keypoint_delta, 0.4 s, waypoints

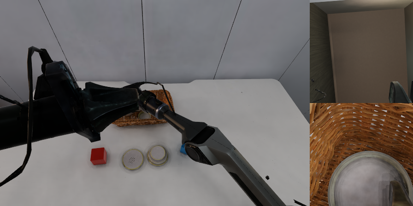R -100 649 527, -29 79 55, 89 1 45, 21. L -41 199 172, 96 -2 26, -1 -100 -5, 14. Camera 688, 0 77 64, 100 0 0

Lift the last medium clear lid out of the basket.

R501500501504501502496501498 L500500500500495500500504500
